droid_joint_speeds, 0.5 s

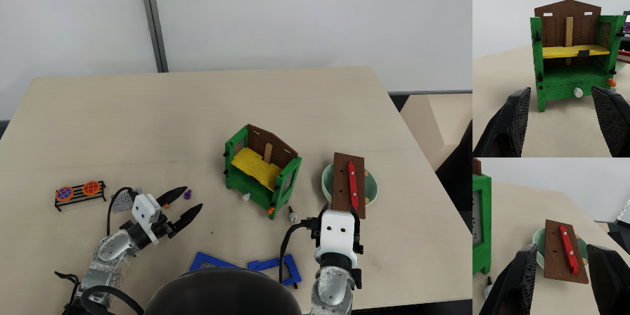R joints -8 5 4 -56 -34 62 6, 305 -207 160, 95 -30 -11, -27 -93 24, 39. L joints -23 37 -14 7 -39 -6 -35, 352 76 124, 64 -76 9, -77 -64 0, 49. Camera 19 2 671, 63 -3 -78, -2 -100 2

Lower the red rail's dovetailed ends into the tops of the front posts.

[-0.88, -0.12, -0.40, 0.70, -2.14, 0.75, 2.58, 0.54, 0.00, 0.00, 0.00, 0.00, 0.00, 0.00, 0.00, 0.39]
